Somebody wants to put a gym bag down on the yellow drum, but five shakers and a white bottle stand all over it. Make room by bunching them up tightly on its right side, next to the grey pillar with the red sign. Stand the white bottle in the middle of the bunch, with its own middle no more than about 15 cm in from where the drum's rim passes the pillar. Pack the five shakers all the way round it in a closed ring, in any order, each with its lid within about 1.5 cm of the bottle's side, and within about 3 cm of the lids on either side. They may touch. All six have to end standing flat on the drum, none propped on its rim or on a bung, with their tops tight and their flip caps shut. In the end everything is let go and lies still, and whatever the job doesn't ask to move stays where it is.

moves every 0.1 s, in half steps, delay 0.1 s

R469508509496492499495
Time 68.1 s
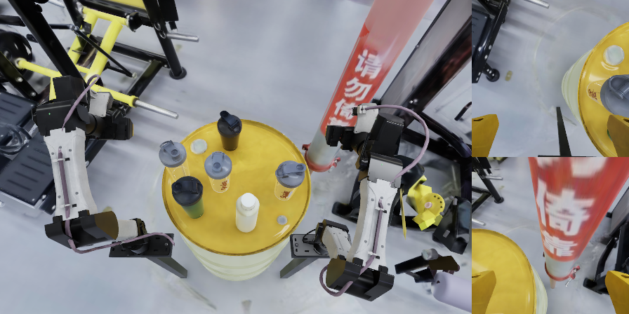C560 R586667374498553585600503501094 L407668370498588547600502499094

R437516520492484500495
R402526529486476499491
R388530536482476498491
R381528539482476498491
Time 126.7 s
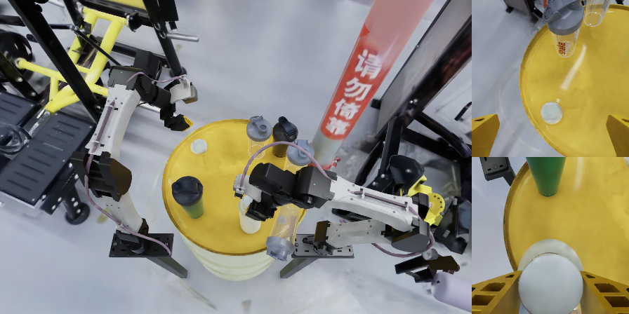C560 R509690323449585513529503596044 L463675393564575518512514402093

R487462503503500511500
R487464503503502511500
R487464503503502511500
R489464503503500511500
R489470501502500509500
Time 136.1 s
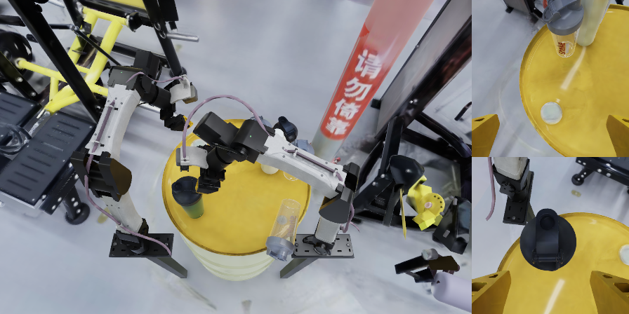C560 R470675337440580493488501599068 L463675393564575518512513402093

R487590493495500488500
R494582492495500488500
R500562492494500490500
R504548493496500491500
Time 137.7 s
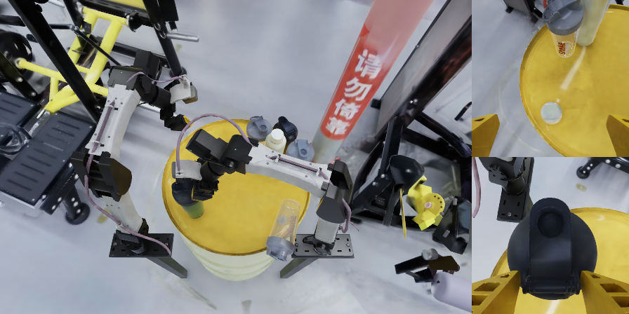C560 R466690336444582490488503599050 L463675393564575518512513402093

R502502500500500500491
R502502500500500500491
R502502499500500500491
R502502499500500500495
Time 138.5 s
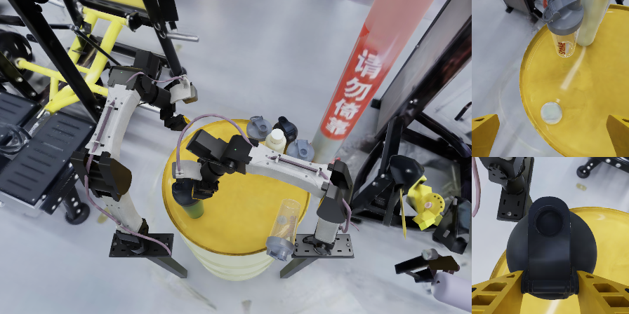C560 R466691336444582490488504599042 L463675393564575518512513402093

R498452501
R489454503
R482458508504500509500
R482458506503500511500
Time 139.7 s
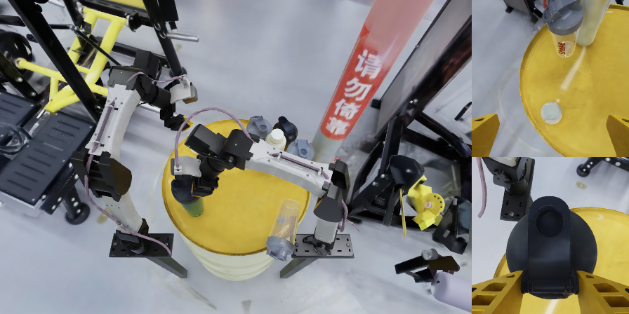C560 R467686336445583490488504599042 L463675393564575518512513402093

R499496498
R499496498
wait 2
R521498505500502500500
R544496513500506500500
R585496521500512500500
R624496533500520500500
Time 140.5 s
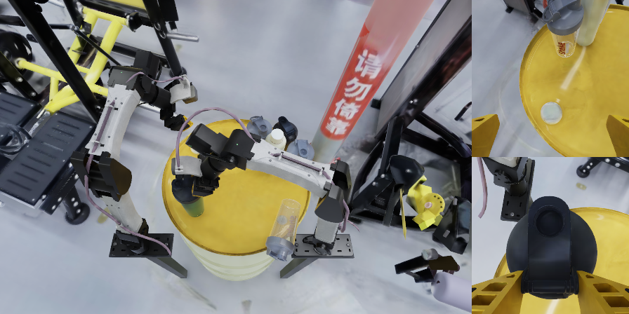C560 R469685337445583491490504599042 L463675393564575518512513402093

R641496539502526500500
R641500537502528500500
R638510532500530498500
R638516532499532496500
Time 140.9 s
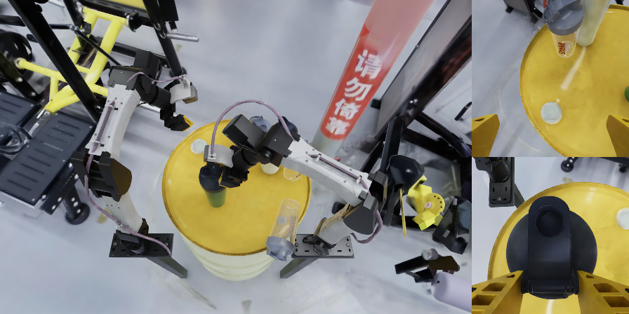C560 R491682344442581501506504600042 L463675393564575518512513402093

R641520531497532495500
R641522529497532495500
R637528528497528495500
R634532525497524495500
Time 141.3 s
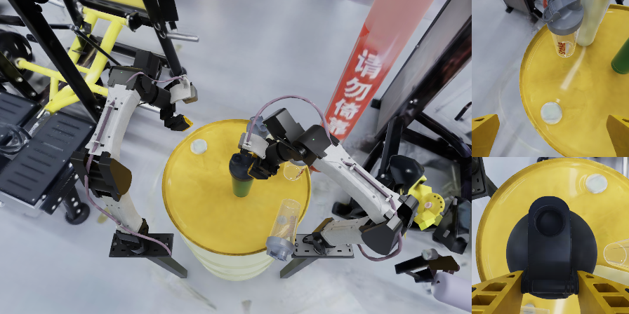C560 R514681352443581514529503596042 L463675393564575518512513402093

R616542521497516495500
R601548515497508495500
R571542503
R548534496495494497500
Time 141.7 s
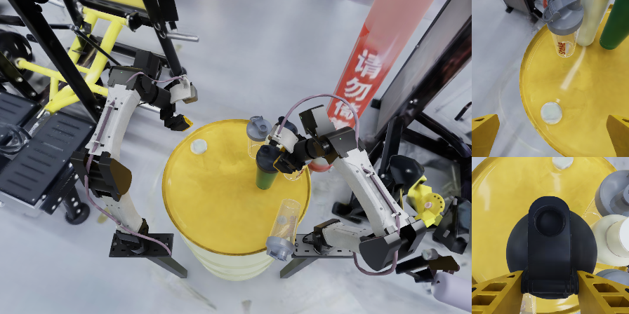C560 R534684358447581524544503590042 L463675393564575518512513402093

R524530487496490499500
R510534484496492499500
R504538483494492499500
R504534484494494499500
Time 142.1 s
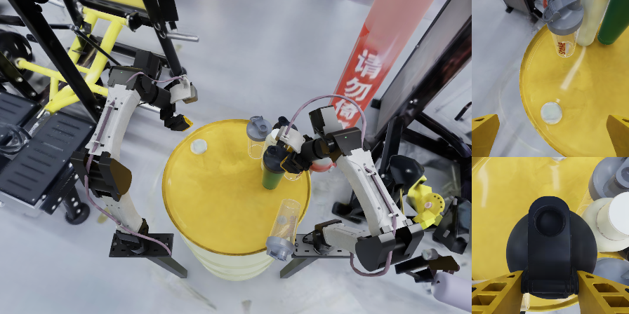C560 R538687359447582523543503590042 L463675393564575518512513402093

R503528486496496499500
R503524486
R505522487
R505520487494498499500
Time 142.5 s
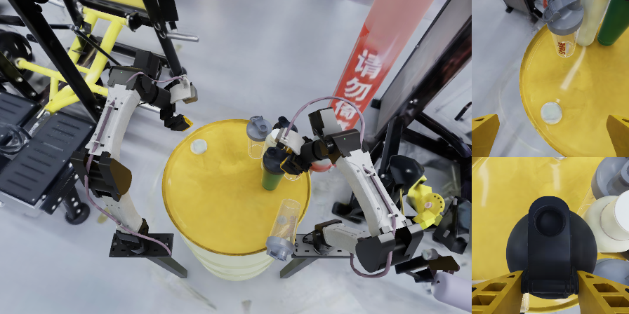C560 R538688359447581523542502591042 L463675393564575518512513402093

R505522489494498499500
R503522488494498499500
R504518491
R501508494
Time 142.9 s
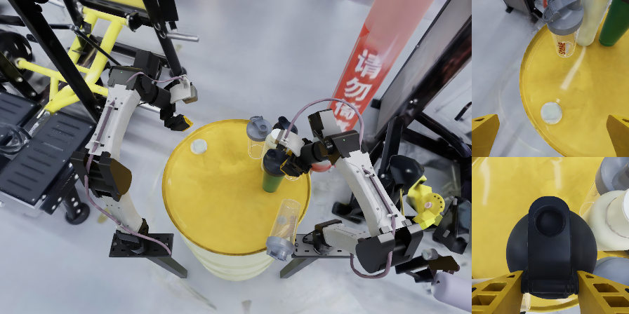C560 R538690358447582521542504591042 L463675393564575518512513402093

R501502496
hold
hold
hold
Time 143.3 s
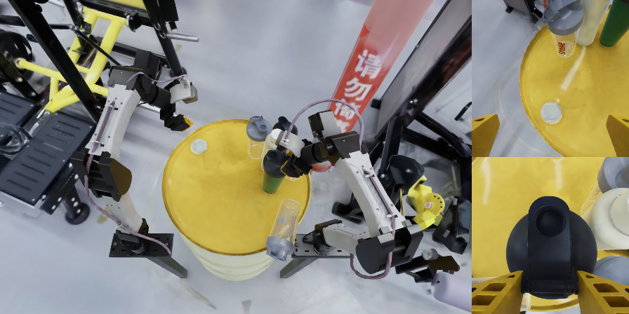C560 R538690357447582521541504591042 L463675393564575518512513402093

hold
R500502498498500500532
R500502500500500500532
R502502500498500500517
R502504500
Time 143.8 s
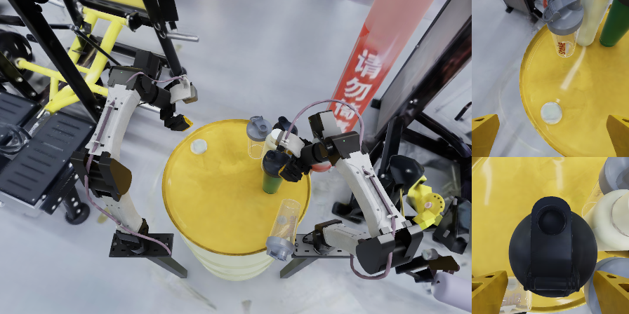C560 R538690357446581521541504591073 L463675393564575518512513402093

R504504501
R502504500
R503480505502500499500 L508498469504514507500
R504456509506500499500 L515496438509530515500
R511424515504500499500 L524490401519548523500
R517402516504500501500 L533480374532564529500
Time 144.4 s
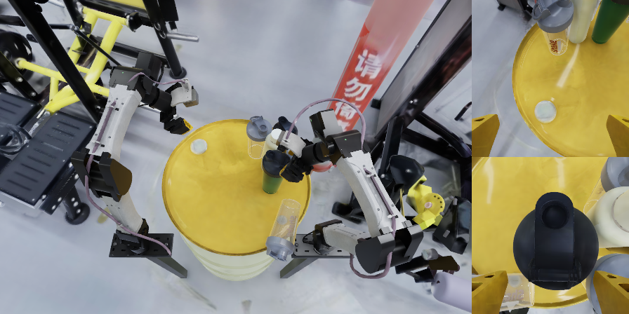C560 R539687356447582519541506591073 L464676388563577512505512401093

R527402517505506503500 L533476360540570529500
R533408516509510504500 L531482359544572529500
R561426519516532510500 L535498367542572529500
R587442524519550513500 L542510372542572529500
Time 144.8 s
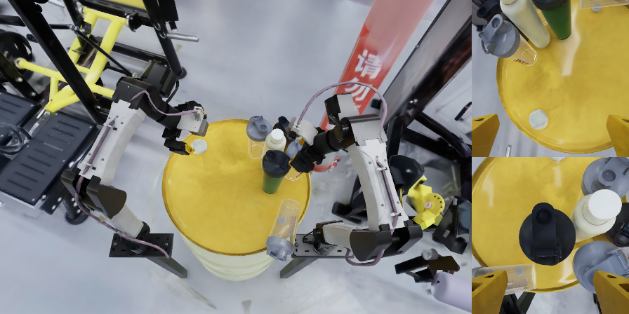C560 R545674358447582522548507588073 L472671365556583504467526409093

R608452521521566515500 L553524385538570528500
R611452517525572516500 L563532396537566526500
R588468518518562517500 L575540412537564524500
R566490518506548516500 L579546421536562521500
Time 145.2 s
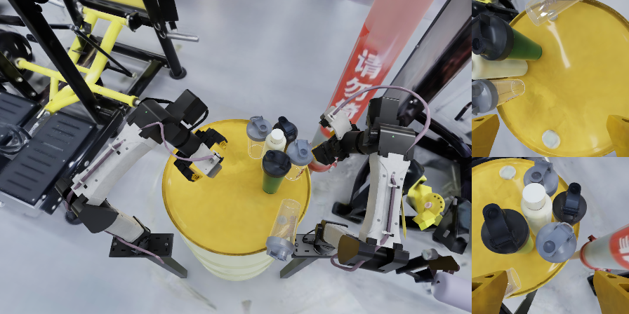C560 R565666361457574551576500565073 L484673344547588497431535436093

R532502514499526514500 L584550426536560519500
R512504509498514510500 L589560431536560519500
R501502506499506506500 L593566432537560517500
R501502506499504504500 L592564434540562514500
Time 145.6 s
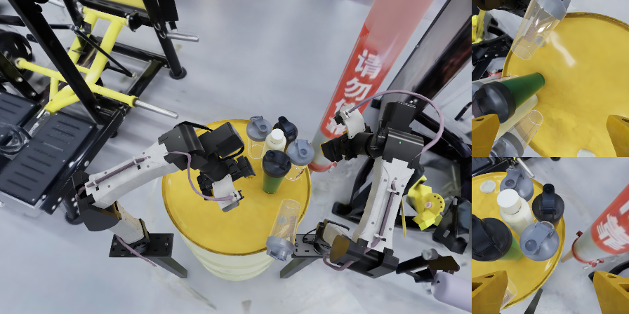C560 R571665363462571559585502553073 L500679328541591496412538471093

R501500504 L595570441537560509500
R501500504 L597574450534560504500
R501500504 L591588465524556502500
L585600472518554502500
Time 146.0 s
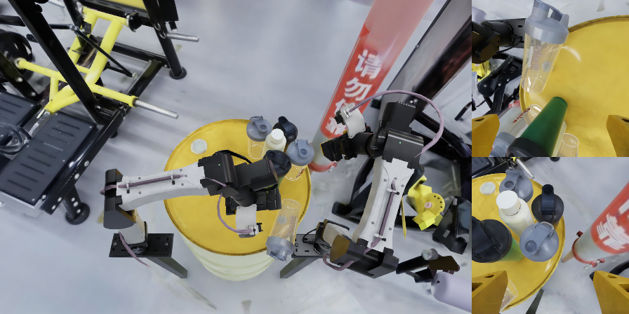C560 R571665363462571559585503552073 L517690317538593497408538506093

L569606480514544503500
L552610480509536506500
L536600480504526507500
L527588482502518507500
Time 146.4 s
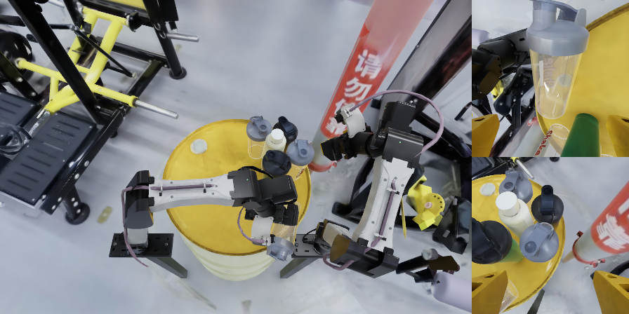C560 R571665363462571559586504551073 L531705315538592495411538526093

L518576484503512505500
L514568487501508504500
L509558488501508506500
L507550489501506506500
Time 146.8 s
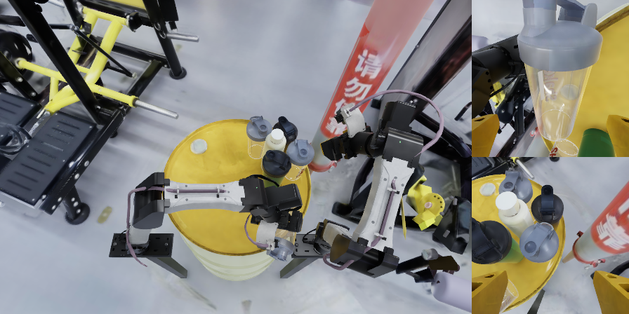C560 R571665363462571559586504551073 L535714314538592494412538529093

L505544489501506504500
L503540488501506504500
L499534489501506504500
L497530489503504505500
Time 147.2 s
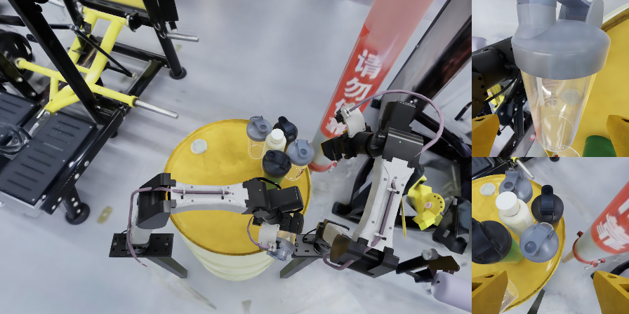C560 R571665363462571559586504551073 L536718314538592494412538530093

L496526491503504505500
L496524491501504504500
L498524493503504505500
L497524495503504505500
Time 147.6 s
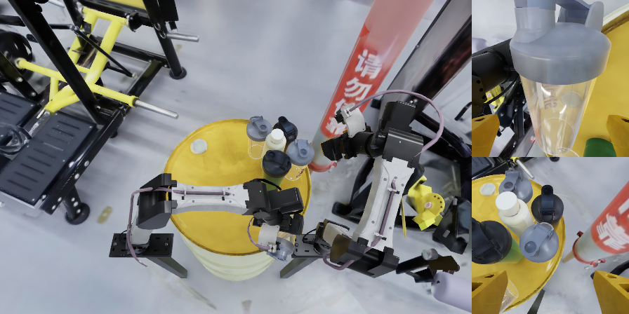C560 R571665363462571559586504551073 L536719313538592494412538530093

L497520495501504504500
L497512497
L498504500
hold
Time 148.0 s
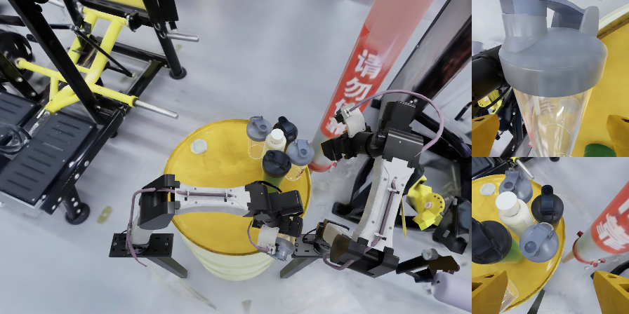C560 R571665363462571559586504551073 L536721313536593493412536531093

hold
hold
L502502500
L502504500
L502506500
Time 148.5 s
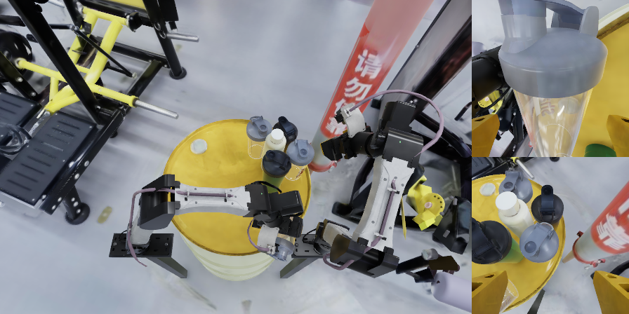C560 R571665363462571559586504551073 L536721313536593493412536532093

L502510500
L504512501
L504514501
L502516499
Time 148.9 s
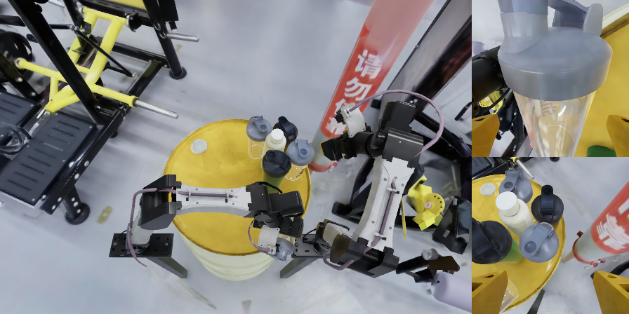C560 R571665363462571559586504551073 L537722313536593493413536532093

L502516499
L502516499
L504516501
L504516501
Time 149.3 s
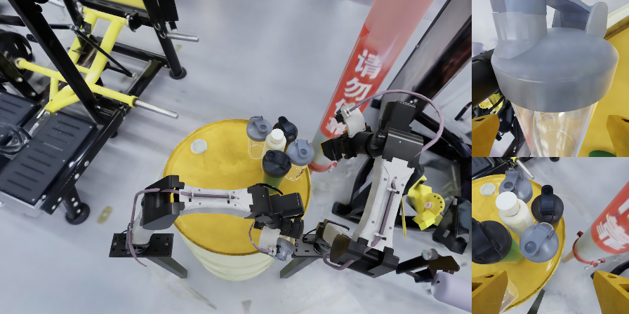C560 R571665363462571559586504551073 L537725312536593493413537532093

L504516501
L502516500
L502514500
L502514499
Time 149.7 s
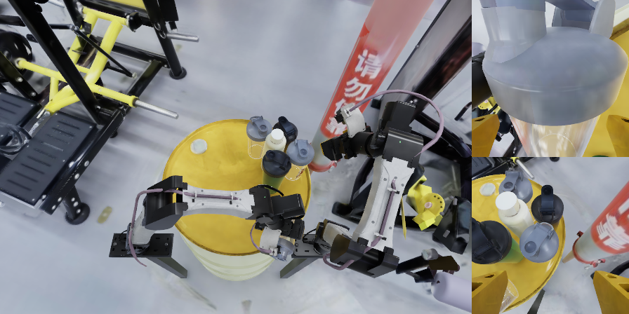C560 R571665363462571559586504551073 L538727312536593493413537532093

L504514499
L504514501
L502514500
L502512500
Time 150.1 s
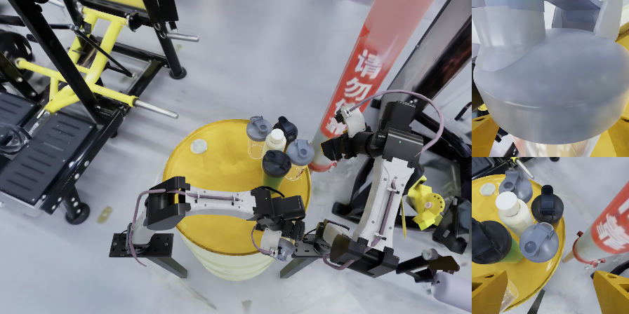C560 R571665363462571559586504551073 L539729312536593493413536533093

L502512500
L501512502
L501512502
L501510502
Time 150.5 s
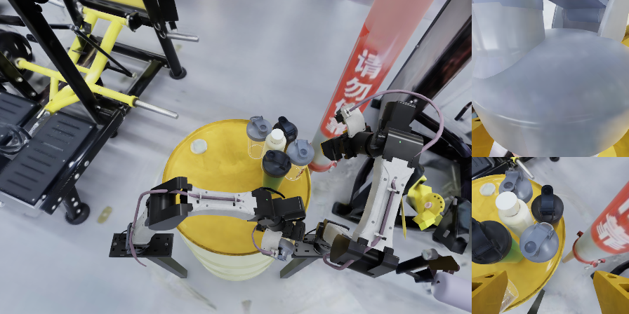C560 R571665363462571559586504551073 L540730312536593493413537533093

L501510502
L502510500
L502510500
L500508500
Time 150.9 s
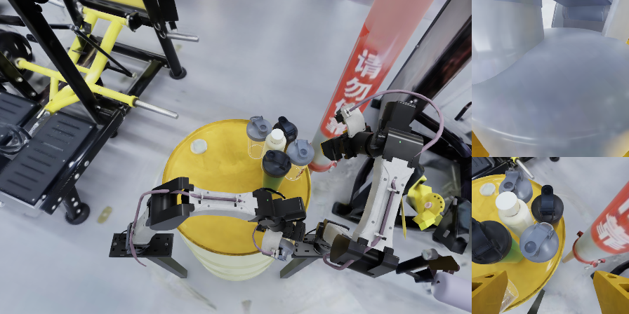C560 R571665363462571559586504551073 L540731312536593493413537533093

L500508502
L500506502
L500506502
L500506502
L500504502
L500504502
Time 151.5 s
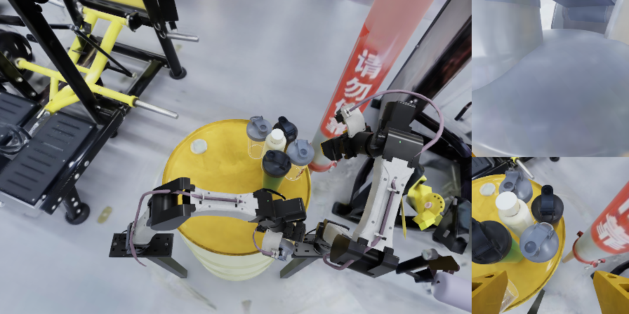C560 R571665363462571559586504551073 L540732312536593493413536533093

hold
hold
hold
hold
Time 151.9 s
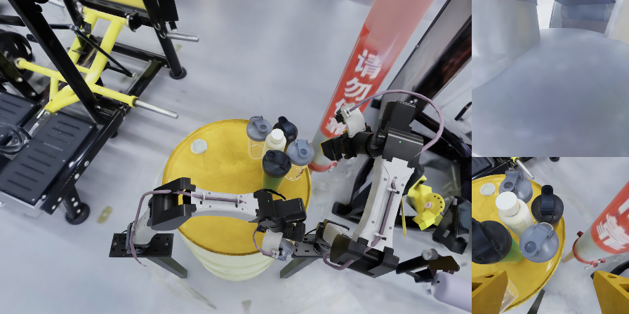C560 R571665363462571559586504551073 L540732312536593493413536533093

L500500500500500500491
L500500500500500500491
L500498500500500500482
L500500500500500500482
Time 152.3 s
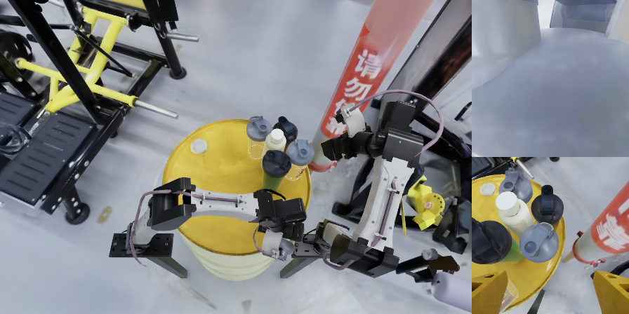C560 R571665363462571559586504551073 L540732312536593493412536532084

L500500500500500500482
L500500500500500500491
L500500500500500500491
L500492500500500500491
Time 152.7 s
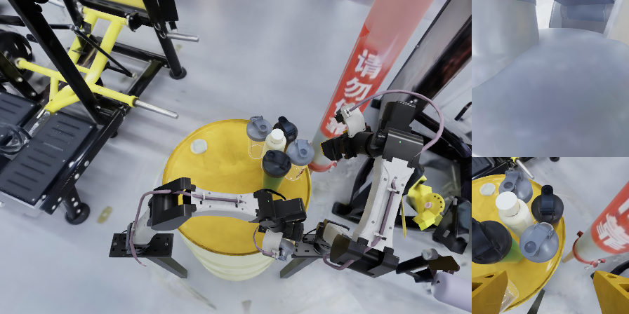C560 R571665363462571559586504551073 L540732312536593493412536532082

L500484500
L500470500
L502456500
L506442501
L514430501502500492490
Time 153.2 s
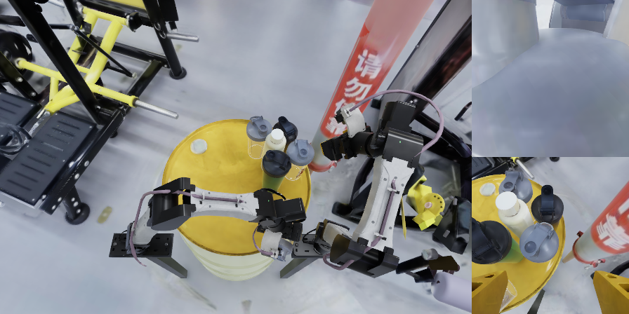C560 R571665363462571559586504551073 L538732312532594493411532532082

L522434501501500488490
L522442501501500486490
L518450500501500488490
L516452502500500490490
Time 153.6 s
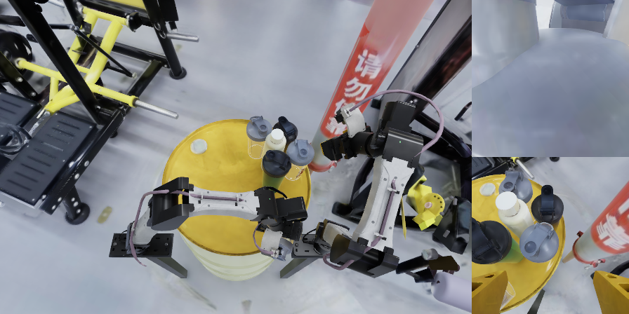C560 R571665363462571559586504551073 L538730312531595493411532532082

L516452502500500490490
L518452502501500488490
L514460501500500490490
L508470500500500492490
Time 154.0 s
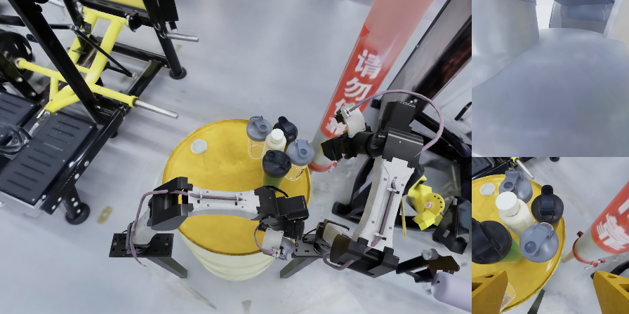C560 R571665363462571559586504551073 L539727312532594493411533532082

L506472499501500494490
L504476501
L502482500
L502490500
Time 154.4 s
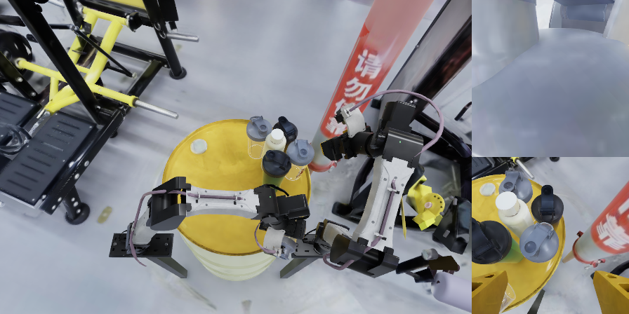C560 R571665363462571559586504551073 L540725312534594494412535532082

hold
hold
L498504500
L498504500
L498504500
L498504500
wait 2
L498504500
hold
L486502499498498501490
L472500497496496501490
L443492496488484507490
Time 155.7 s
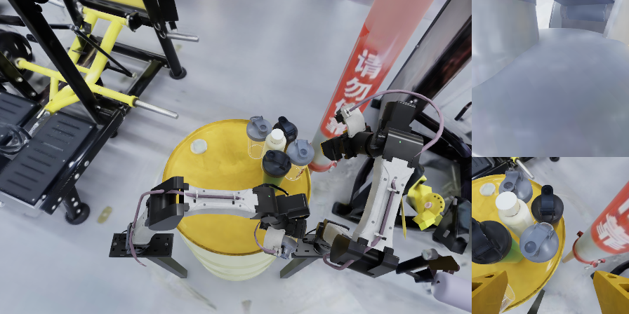C560 R571665363462571559586504551073 L540723312535593494412535532082

L426482498479474509490
L424478500470462511490
L424480500462456513490
L431486506458452512490
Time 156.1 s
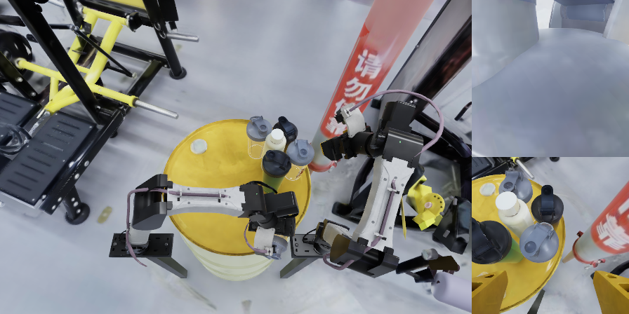C560 R571665363462571559586504551073 L529719311533594491408534519082

L435490506456450512490
L439490504454450509490
L442490502453450507490
L446490503452450503490
